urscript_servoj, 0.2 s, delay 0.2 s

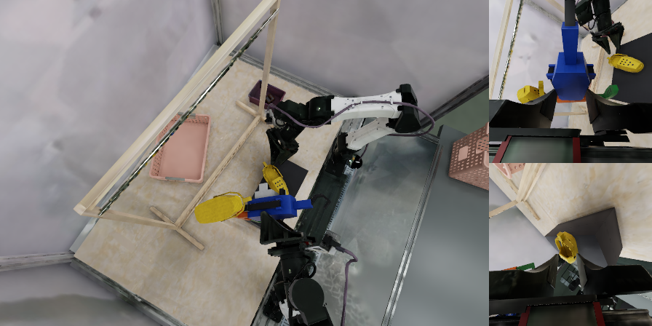R joints 22 73 55 -40 -27 68, 232 -97 158, 27 59 -76, -53 -57 -63, 41. L joints -45 39 66 -37 12 62, 168 130 381, 54 -83 -16, -49 -15 -86, 62. Camera 206 209 1007, 14 -27 -95, -89 -46 0
servoj([0.3794, 1.2763, 0.9549, -0.7045, -0.4665, 1.1890]) # right
rq_move(136) # right
servoj([-0.7791, 0.6885, 1.1597, -0.6508, 0.2107, 1.0831]) # left
rq_move(76) # left

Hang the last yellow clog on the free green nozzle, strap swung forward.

servoj([0.2756, 1.1336, 0.6255, -0.1486, -0.6209, 1.1525]) # right
rq_move(139) # right
servoj([-0.7852, 0.6886, 1.1644, -0.6428, 0.2029, 1.0822]) # left
rq_move(193) # left
